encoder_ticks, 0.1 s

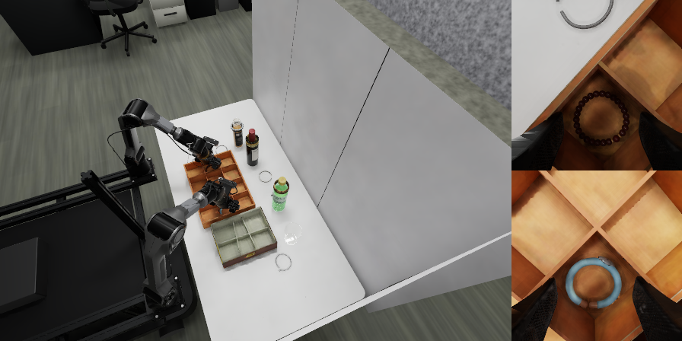R joints 39 113 -73 -1 43 -7, 317 -36 56, 17 18 -97, 73 -68 1, 66. L joints -30 102 -56 24 45 -88, 312 206 53, 18 18 -97, 69 -72 -1, 66. Camera 246 -579 1133, 20 52 -83, 93 -36 0
2497,3333,1216,2033,2535,1965,66,1706,3209,1410,2319,2559,1043,66

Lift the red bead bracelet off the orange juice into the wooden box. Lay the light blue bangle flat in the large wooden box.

2497,3333,1216,2033,2535,1965,76,1706,3211,1412,2314,2561,1061,76
